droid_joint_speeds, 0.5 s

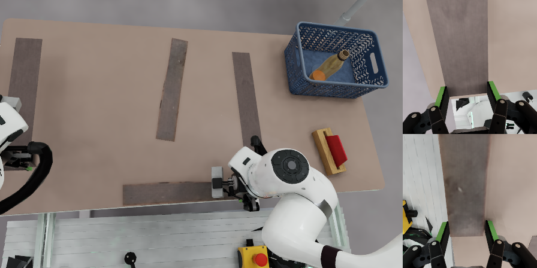R joints 15 -12 38 -151 7 139 -42, 259 -98 10, 1 -7 -100, 100 2 1, 61. L joints 22 -39 -8 -161 -4 121 21, 313 489 103, 0 0 -100, 2 -100 0, 64. Camera 146 208 857, 31 -21 -93, -5 -98 20

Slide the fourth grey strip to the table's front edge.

[0.00, 0.01, 0.00, 0.00, 0.00, 0.00, 0.00, 0.16, 0.00, 0.00, 0.00, 0.00, 0.00, 0.00, 0.00, 0.72]
